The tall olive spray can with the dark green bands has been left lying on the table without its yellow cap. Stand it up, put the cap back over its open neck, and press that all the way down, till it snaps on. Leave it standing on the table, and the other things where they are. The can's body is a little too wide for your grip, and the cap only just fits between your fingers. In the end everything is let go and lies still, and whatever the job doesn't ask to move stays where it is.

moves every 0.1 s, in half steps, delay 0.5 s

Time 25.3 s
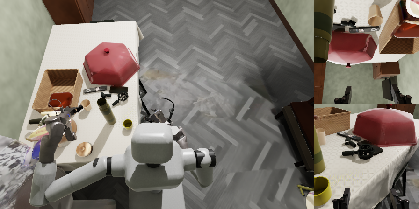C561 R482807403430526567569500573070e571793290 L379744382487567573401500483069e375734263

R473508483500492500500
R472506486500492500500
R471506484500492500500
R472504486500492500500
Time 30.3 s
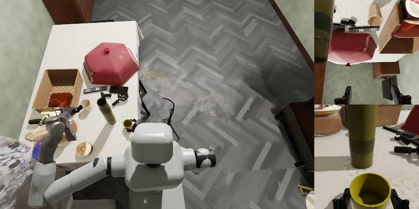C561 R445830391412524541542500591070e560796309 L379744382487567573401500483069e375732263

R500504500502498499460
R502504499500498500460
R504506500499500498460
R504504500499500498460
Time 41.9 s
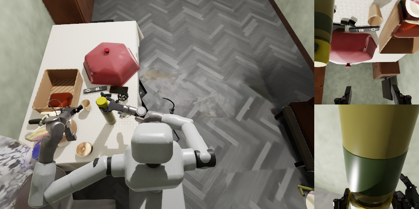C561 R408767402404475517483500401069e544765361 L379744382487567573401500483069e375732263

R501528502
R503536501
R503536501
R503542501496500495490
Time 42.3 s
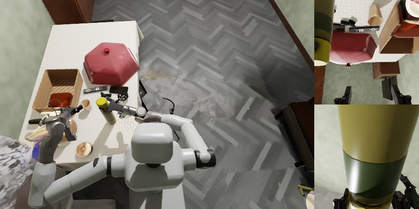C561 R408768402405474516483500401069e543765360 L379744382487567573401500483069e375732263

R503544501
R503540501498502495490
R503546501497502493490
R503552501497500493490
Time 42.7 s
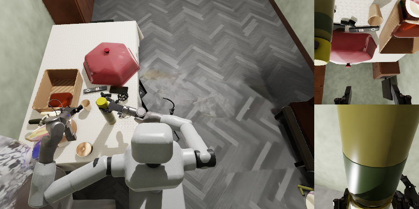C561 R408769402405473516483500401069e542766360 L379744382487567573401500483069e375732263

R503556501498500490490
R500500500500500500490
R500500500
R500504500
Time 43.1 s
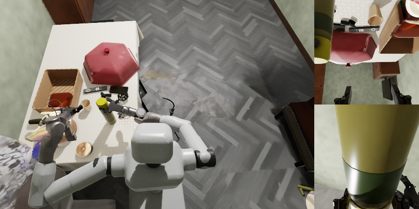C561 R408770402406471516483500401069e540766359 L379744382487567573401500483069e375732263

R501506502
R501498502
R500490500
R502490499
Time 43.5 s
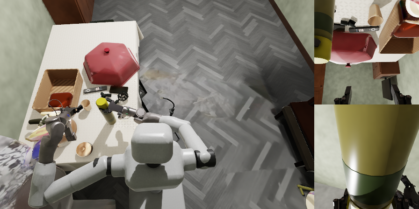C561 R408770402406470516483500401069e540767358 L379744382487567573401500483069e375732263

R503492501
R501492502
R500492500
R500492500
R500492500
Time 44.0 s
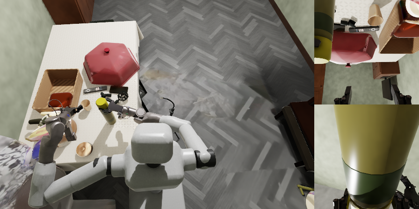C561 R408770402406471516483500401069e540766359 L379744382487567573401500483069e375732263

R500492500
R500494500
R501494502
R501496502
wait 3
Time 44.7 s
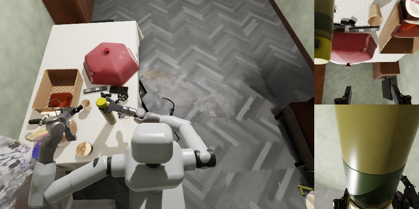C561 R408769402406471516483500401069e540766359 L379744382487567573401500483069e375732263

R500502500
R500506500
R500510500
R499512498
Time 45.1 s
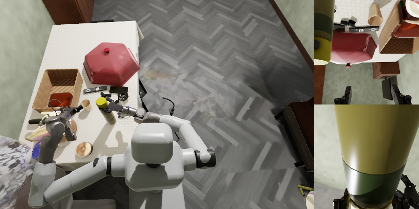C561 R408769402406471516483500401069e540766359 L379744382487567573401500483069e375732263

R497508497500500500514
R497506497
R498504496
R498510496
R498510496
R499510498
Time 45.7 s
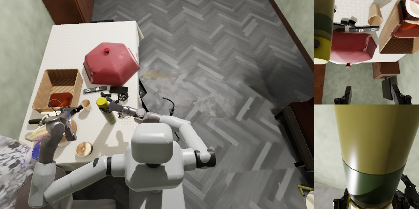C561 R408770402406470516483500401069e540766359 L379744382487567573401500483069e375732263

R501498497
R504486498
R505470498
R506460499
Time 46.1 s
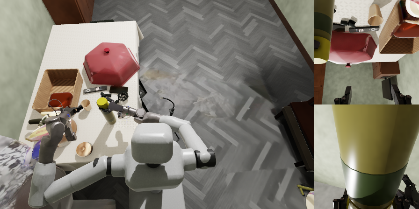C561 R408769402406470516483500401069e540766359 L379744382487567573401500483069e375732263

R515450500
R523444499
R544438496
R561438491
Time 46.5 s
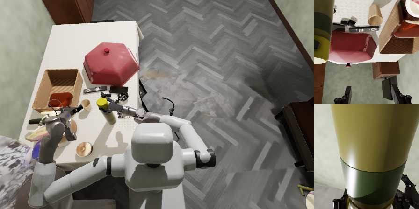C561 R408767402406471516483500401069e542766360 L379744382487567573401500483069e375732263

R573434492
R573426492
R544450496
R518478501
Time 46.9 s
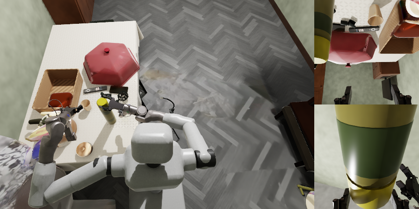C561 R412758400406471516483500401069e550763362 L379744382487567573401500483069e375732263

hold
hold
hold
hold
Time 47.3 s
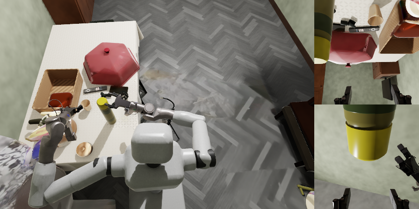C561 R425746399406470516483500401069e563761364 L379744382487567573401500483069e375732263

hold
hold
hold
hold
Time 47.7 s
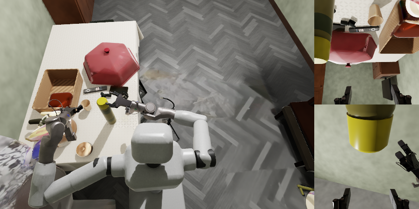C561 R425746399406470516483500401069e564760365 L379744382487567573401500483069e375732263

hold
hold
hold
hold
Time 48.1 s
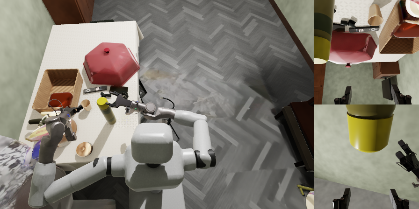C561 R425746399406470516483500401069e564760365 L379744382487567573401500483069e375732263

hold
hold
hold
hold
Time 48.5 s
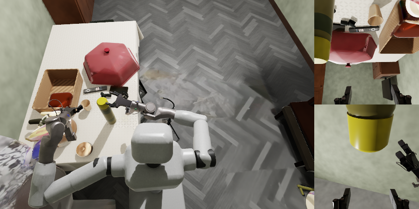C561 R425746399406470516483500401069e564760365 L379744382487567573401500483069e375732263

done
